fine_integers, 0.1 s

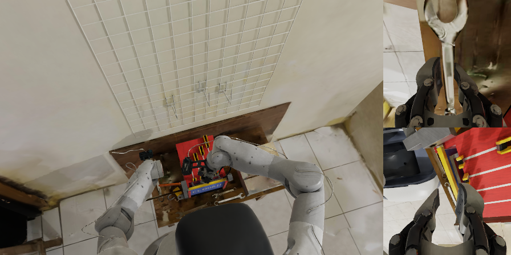R 363 0 220, -22 29 -93, 96 -10 -26, 24. L 439 245 12, 19 6 -98, 28 -96 0, 18. Camera 54 43 1481, 41 1 -91, 0 -100 -1
36289,41,21966,-20896,-18111,-313,2433,43926,24480,1181,-30610,-4447,-3125,1779

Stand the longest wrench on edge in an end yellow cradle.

37191,-86,22341,-21666,-16111,76,2474,43650,25317,3524,-30661,-4208,-3113,0
